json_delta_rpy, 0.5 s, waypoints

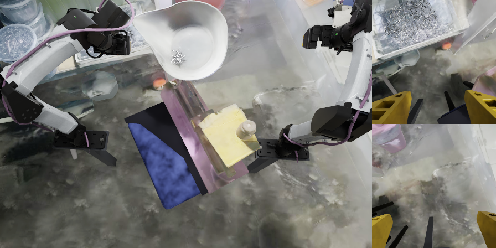R 279 -449 304, 45 -1 -89, -2 -100 0, 94. L 271 241 249, 51 5 -86, 4 -100 -3, 60. Camera -262 -20 969, 34 1 -94, 5 -100 1

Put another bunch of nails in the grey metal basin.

{"right": {"position": {"x": -0.1, "y": 0.0, "z": 0.1}}, "left": {"position": {"x": 117.4, "y": 66.6, "z": -99.4}, "rotation": {"roll": -2.4, "pitch": 6.9, "yaw": 28.3}, "grip": 0.64}}
